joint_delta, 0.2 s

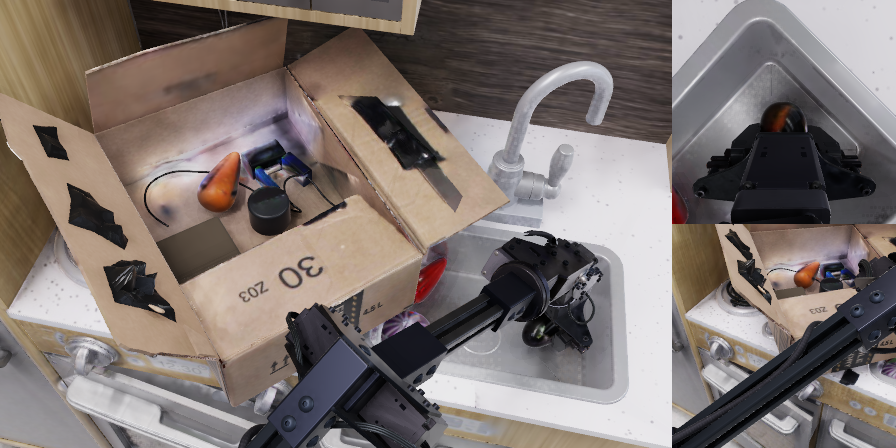R joints -34 63 -40 2 51 8, 431 -285 -24, 23 -14 -96, -67 -74 -6, 39. Camera 27 -161 624, 58 15 -80, 26 -97 0

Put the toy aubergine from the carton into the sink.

R506514487503483501461
